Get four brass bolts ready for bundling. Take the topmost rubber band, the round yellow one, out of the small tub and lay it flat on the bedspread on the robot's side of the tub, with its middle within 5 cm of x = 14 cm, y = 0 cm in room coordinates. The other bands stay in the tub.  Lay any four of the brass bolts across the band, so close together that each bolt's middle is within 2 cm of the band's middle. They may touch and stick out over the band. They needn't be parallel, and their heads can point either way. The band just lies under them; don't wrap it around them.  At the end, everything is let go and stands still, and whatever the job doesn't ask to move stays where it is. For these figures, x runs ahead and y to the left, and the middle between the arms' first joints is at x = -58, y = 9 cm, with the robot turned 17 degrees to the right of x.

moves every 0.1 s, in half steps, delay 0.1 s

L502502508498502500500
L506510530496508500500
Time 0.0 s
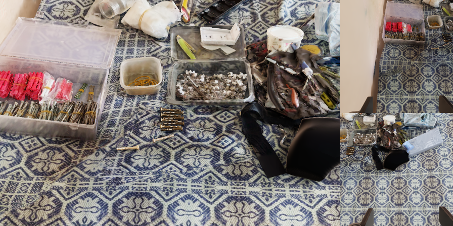C552 R575578301500588547600501498088 L420580305500588547600500499088

L518522563492518498500
L535538606486530499500
L561564647482540499500
L597592682476550501500
L641624706474556504500
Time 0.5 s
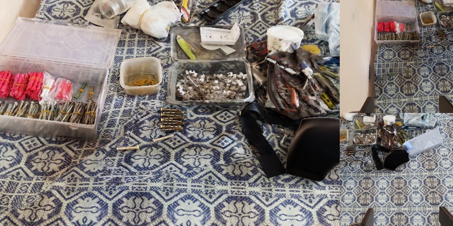C552 R575578301500588547600501498088 L424584316506591542599500488088

L624606665480544505500
L658630665480548507500
L690650657481548509500
L658624621484538507500
L683640613485540509500
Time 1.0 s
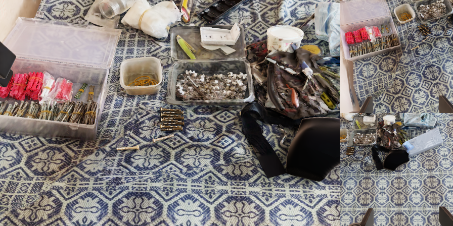C552 R575578301500588547600501498088 L445602342512595528593499463088

L692646596485538509500
L652616569489530509500
L648610555491528509500
L617586539492520506500
L582560525496514504500
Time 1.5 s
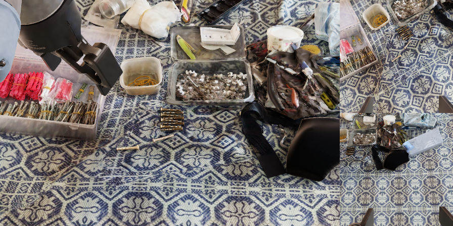C552 R575578301500588547600501498088 L470621355512597519585500447088

L553538515498508502500
L529522508
L514510505
L506506504
L504502502
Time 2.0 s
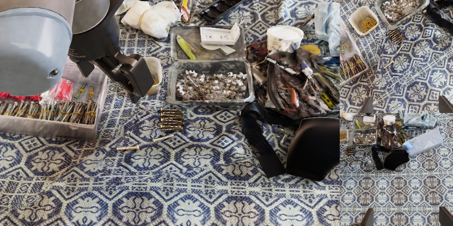C552 R575578301500588547600501498088 L478627358512598517582500443088

hold
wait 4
L498502508498502500500
L500508530498504502500
L500520564496508504500
L502536604494512506500
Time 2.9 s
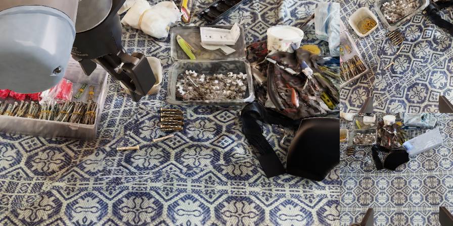C552 R575578301500588547600501498088 L478628359512598517582500442088

L507556642491516509500
L509580672489520511500
L512606694487522513500
L514634703487524513500
L518660701487526513500
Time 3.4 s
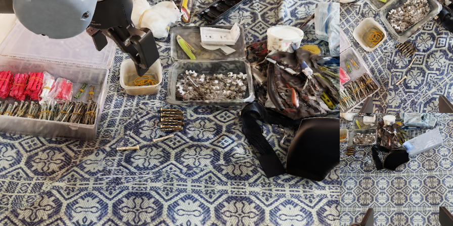C552 R575578301500588547600501498088 L479637381508599512577501436088

L515632651489520509500
L517646639489522509500
L516654625489520509500
L515666617489522511500
L516666605489520509500
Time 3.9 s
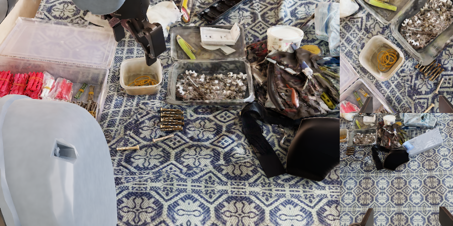C552 R575578301500588547600501498088 L481658406504600505569501427088

L513650583491518509500
L512618559492514506500
L506580536494510504500
L505548520496506502500
L502526508
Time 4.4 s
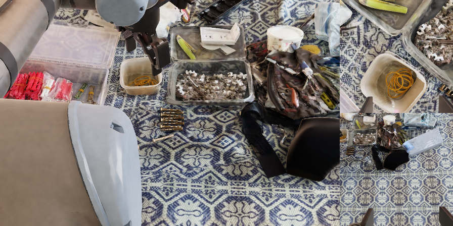C552 R575578301500588547600501498088 L483678418500600501562500422088

L500512502
L500506500
hold
hold
hold
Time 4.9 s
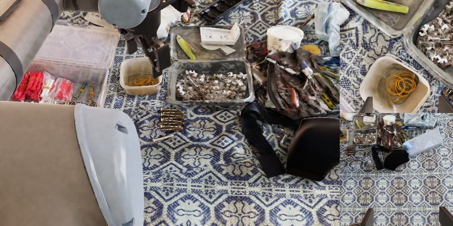C552 R575578301500588547600501498088 L484680419500600500561500421088

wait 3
L500504500500500500460
L500508500500500500460
L500510500500498500460
L498514500
L498516500500498500460
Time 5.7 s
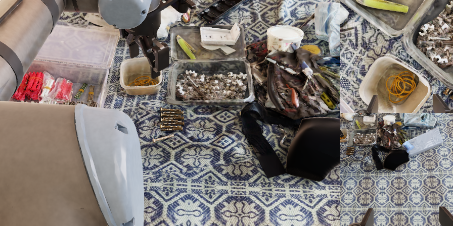C552 R575578301500588547600501498088 L484681419500600500561500421075

L498516500500498500460
L498520500500500500464
L498524500500500500464
L498526500500500500474
L498526500500500500488
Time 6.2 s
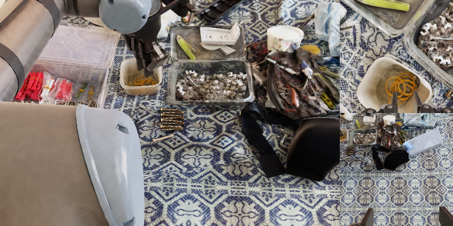C552 R575578301500588547600501498088 L484683419500600500562500421024

L498526500
L498524500
L498522500
L500520500
L500518500
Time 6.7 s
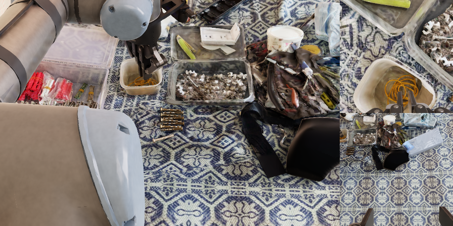C552 R575578301500588547600501498088 L483687419500600500562500421011

L500516500
L500516500
L498514500
L498514500
L498512500
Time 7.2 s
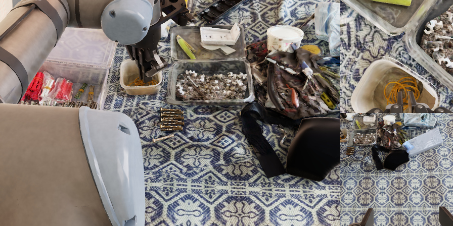C552 R575578301500588547600501498088 L483689419500600500562500421011

L500510500
L500510500
L500510500
L498510500
L498510500
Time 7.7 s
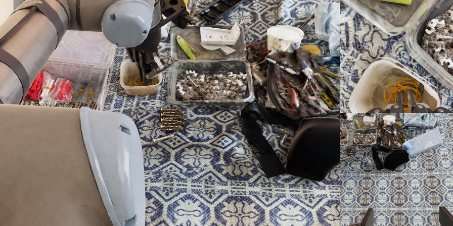C552 R575578301500588547600501498088 L483691419500600500562500421011

L500508500
L500508500
L500508500
L500508500
L500506500
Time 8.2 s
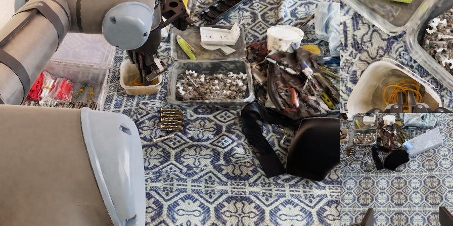C552 R575578301500588547600501498088 L483692419500600500562500421011

L498504500
L498502498
hold
hold
hold
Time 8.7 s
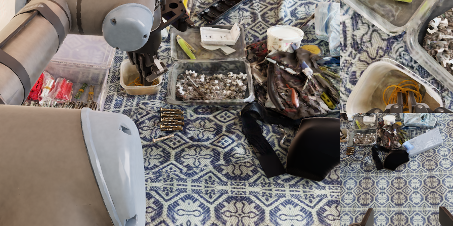C552 R575578301500588547600501498088 L484693419500600500562500421011

hold
hold
hold
L500498500500500500489
L500498500500500500489
L500498500500500500489
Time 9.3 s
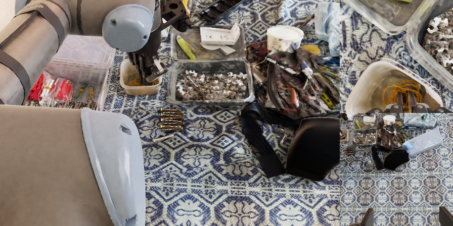C552 R575578301500588547600501498088 L483693419500600500562500421011

hold
L500486498500500500495
L500474498
L500462498
L500452500
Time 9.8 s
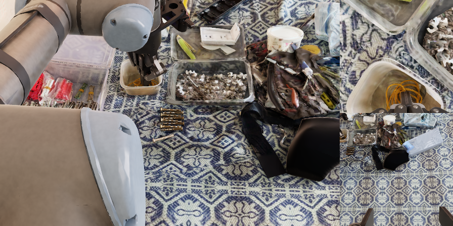C552 R575578301500588547600501498088 L483692419500600500562500421002

L500444502
L500442504
L500440504
L500452502
L500452502
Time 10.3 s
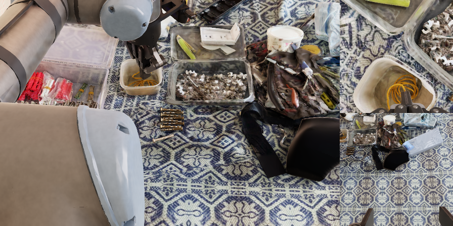C552 R575578301500588547600501498088 L483686419500600499562500421002

L500450502
L500446502
L500442502
L500442502
L500440502
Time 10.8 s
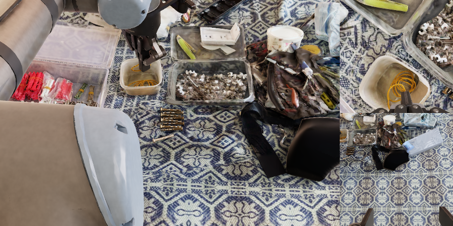C552 R575578301500588547600501498088 L483680419500600499562500421002

L500440502
L500452502
L500464502
L500474502
L500482502
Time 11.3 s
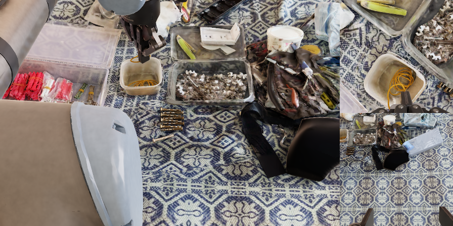C552 R575578301500588547600501498088 L483673419500600499562500421002

L500488502
L500492502
hold
hold
hold
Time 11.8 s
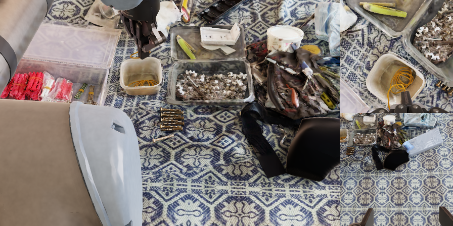C552 R575578301500588547600501498088 L483671419500600500562500421002

L500504500
L500504500
L500504500
L500504500
L500504500
L500504500
L500504498
L498506496500502500498
L495512486500508500498
L492520470500520500498
L487528451500532500498
L484534429500542500498
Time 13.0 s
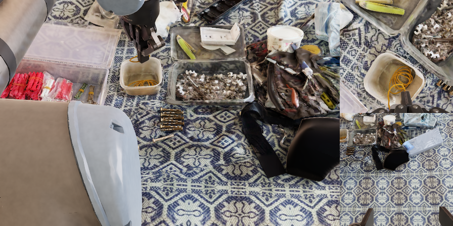C552 R575578301500588547600501498088 L483673417500600500559500419002

L480544407500552500498
L477550389500558500498
L476552375502560500498
L478550367502560500498
L478546369502554500498
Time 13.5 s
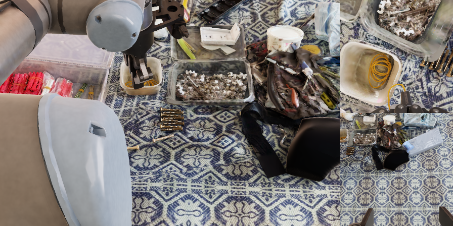C552 R575578301500588547600501498088 L480681403500600499536499407002

L483538383500548500498
L486526409500536500498
L490516438500524500498
L494506464500514500498
L497500482502506500498
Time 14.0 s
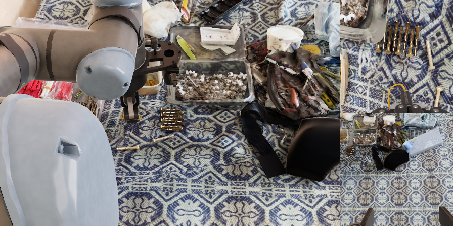C552 R575578301500588547600501498088 L478687388500600499514499401002

L500496492
L500496496
L500494500
L500494500
L500496502
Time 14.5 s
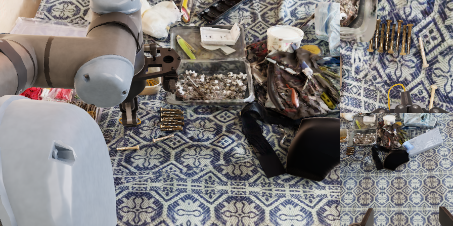C552 R575578301500588547600501498088 L477687386500600500512500401002

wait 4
L500504500
L500510500
L500514500
L500516500
L500518498
L500518498
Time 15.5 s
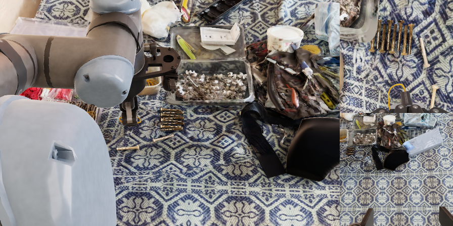C552 R575578301500588547600501498088 L477687386500600501512501401002

L500518498
L500518496
L500516496
L500516496
L500516496
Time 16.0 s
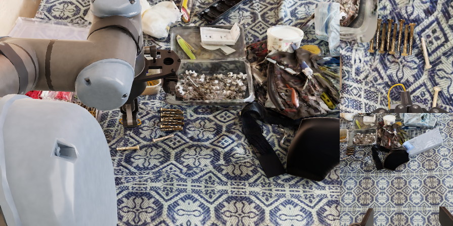C552 R575578301500588547600501498088 L477689386500600501512501401002

L500516498
L500516498
L500514498
L500514498
L500514496
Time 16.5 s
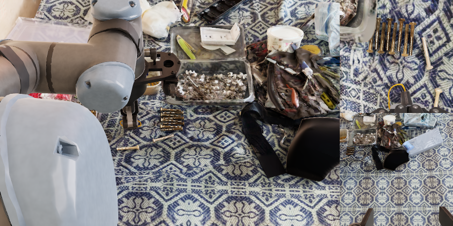C552 R575578301500588547600501498088 L477690386500600501512501401002

L500514496
L500514496
L500512496
L500510496
L500508498
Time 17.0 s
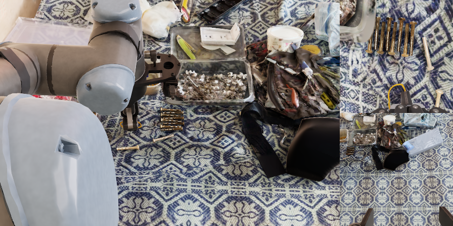C552 R575578301500588547600501498088 L477691386500600501512501401002

L500508498
L500506498
L500506498
hold
hold
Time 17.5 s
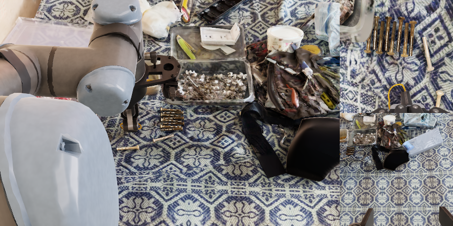C552 R575578301500588547600501498088 L477692386500600500512500401002

hold
L500500500498500500514
L500498500498500500510
L500498500498500500510
L500498500500500500510
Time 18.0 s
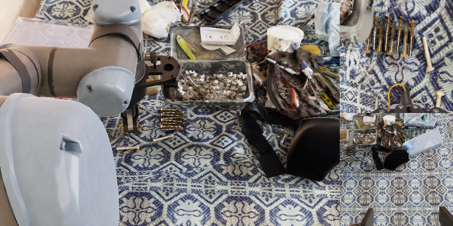C552 R575578301500588547600501498088 L477693386500600500512500401006

L500484502
L500474502
L500466502
L500468502
L500476502
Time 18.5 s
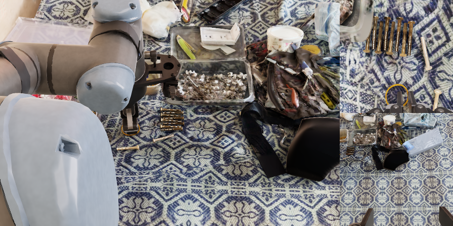C552 R575578301500588547600501498088 L477691386500600499512499401011

L500484502
L500488502
L500492502
L500496502
hold
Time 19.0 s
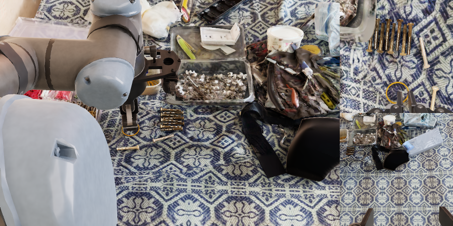C552 R575578301500588547600501498088 L477689386500600500512500401011

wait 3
L497504488494504498500
L495504458480512495500
L492504428465518492500
L491502420463518492500
L494500436470514494500
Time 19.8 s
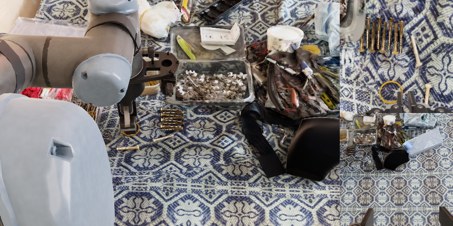C552 R575578301500588547600501498088 L477689382501600494508493401011

L495498456480510495500
L499498476490506497500
L499498488494504498500
L500498494
L500498496
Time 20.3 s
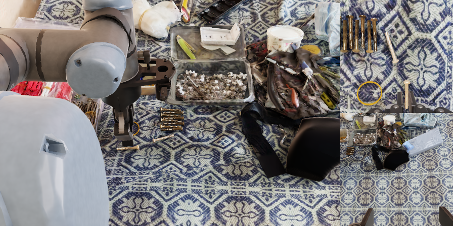C552 R575578301500588547600501498088 L476689376503599483503483401011

hold
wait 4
L500502500
L500506498502498500500
L500508498
L500510496
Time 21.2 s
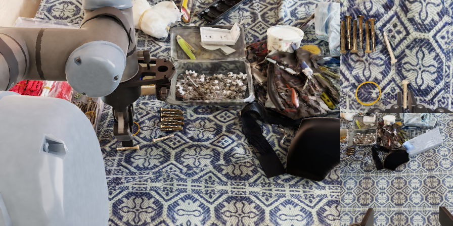C552 R575578301500588547600501498088 L476689375503598483502483402011

L500510496
L500510496500498500500
L500508496
L500510496
L500510496
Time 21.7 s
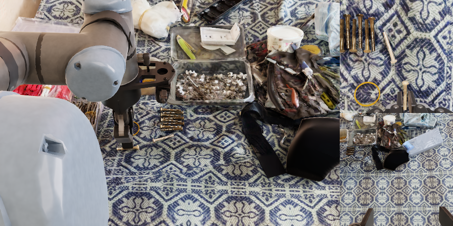C552 R575578301500588547600501498088 L476690375503599483503483401011

L500512496
L500512496
L500514496
L500514496
L500514496
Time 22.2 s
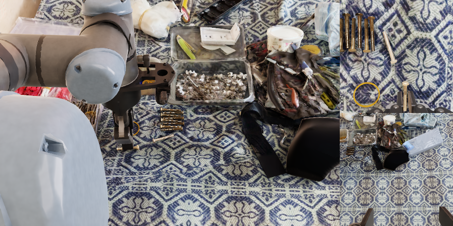C552 R575578301500588547600501498088 L476690375503599484503483401011

L500514496
L502512496
L502510496
L502508498
L500508498
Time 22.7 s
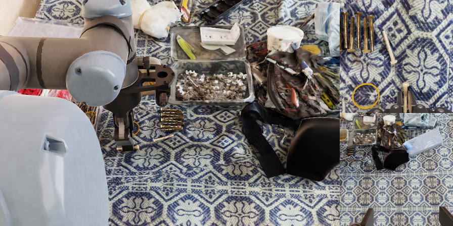C552 R575578301500588547600501498088 L476691375503599483504483401011

L500506498
L500506498
L500504498
hold
hold
hold
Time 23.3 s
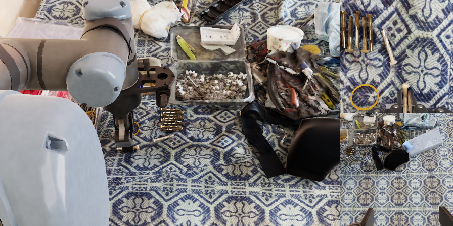C552 R575578301500588547600501498088 L476692374503598483504483402011

hold
L500498500500500500489
L500498500500500500489
L500498500500500500489
hold
L500486500
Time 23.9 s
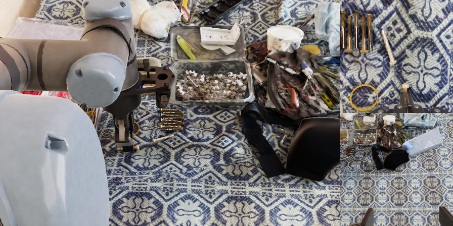C552 R575578301500588547600501498088 L476692374503598483504483402004

L500474500
L500462500
L500458502
L500466504
L500476504
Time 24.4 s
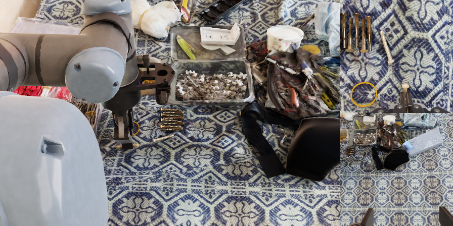C552 R575578301500588547600501498088 L476689374503598483504482402004

L500484504
L500490502
L500494502
L500496502
hold
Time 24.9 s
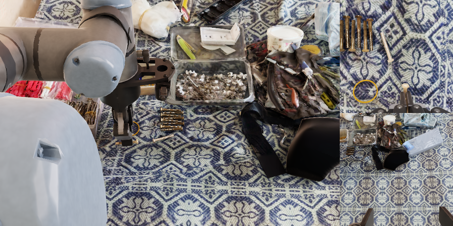C552 R575578301500588547600501498088 L476687374503598483504483402004

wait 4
L500508536510494501496
L498520600530486500496
L496524632538482500496
L495524615534484500496
L495518582524488499496
